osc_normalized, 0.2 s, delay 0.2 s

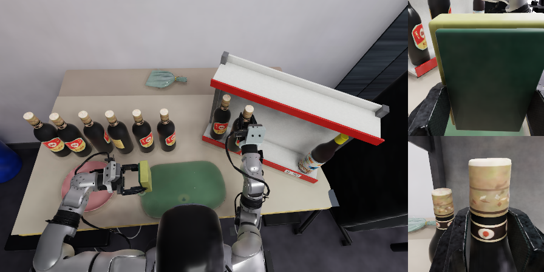R 414 -190 275, 99 -1 17, -1 -100 1, 28. L 240 128 193, 11 -99 -8, -99 -11 2, 57. Camera 12 15 855, 49 -10 -87, -5 -100 8

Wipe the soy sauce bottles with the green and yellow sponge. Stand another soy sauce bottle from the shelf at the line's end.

[-0.138, 0.215, -0.045, -0.007, 0.001, 0.325, 1.00, 0.000, 0.000, 0.000, 0.000, 0.000, 0.000, 0.61]
